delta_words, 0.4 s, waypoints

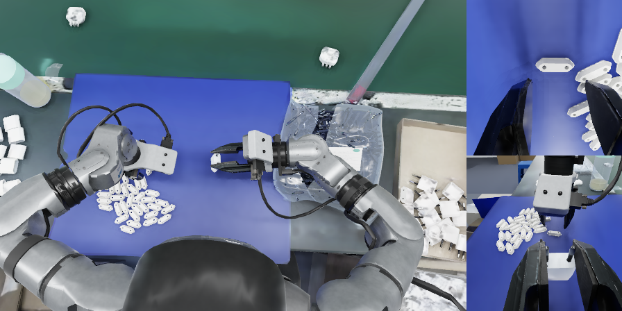R -31 607 132, -98 18 -3, -3 1 100, 21. L -199 701 137, 2 100 -3, -16 -3 -99, 41. Camera 725, 0 97 22, 100 0 0

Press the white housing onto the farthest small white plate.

R left 13 down 3 away 2 cw 1 tipright 1 close 11 L left 16 up 17 near 5 tipaway 7 ccw 15 tipright 27 open 9
